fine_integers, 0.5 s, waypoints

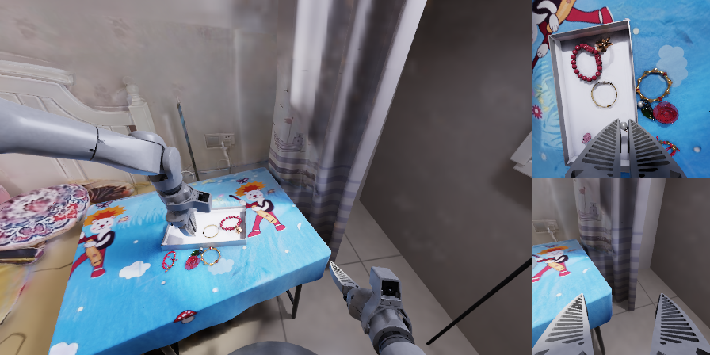R 391 -227 105, 88 -12 -47, -13 -99 0, 119. L 548 282 73, 18 1 -98, -98 1 -18, 12. Base. Camera 49 27 670, 81 0 -59, 0 -100 0
39053,-22687,10489,26237,-1740,15832,11930,54786,28218,7251,-21067,21274,-1803,1199,0,0,0

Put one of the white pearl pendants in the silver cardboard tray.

39046,-22752,10415,26352,-1821,15694,11944,57203,37046,3103,-20032,22053,-1999,0,-4,3,0
